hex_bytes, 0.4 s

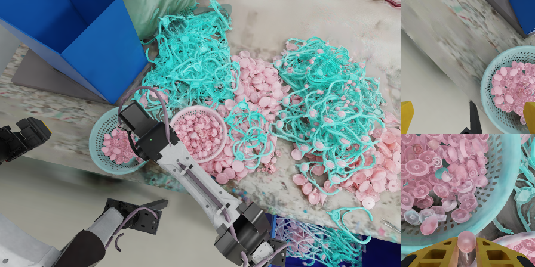R -162 605 170, -30 90 30, 51 -11 85, 13. L -434 442 107, -24 89 39, 83 -1 55, 94. Camera 752, 0 96 28, 100 0 0

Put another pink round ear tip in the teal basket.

9C274299C81685F73EEAF800800800800800800000
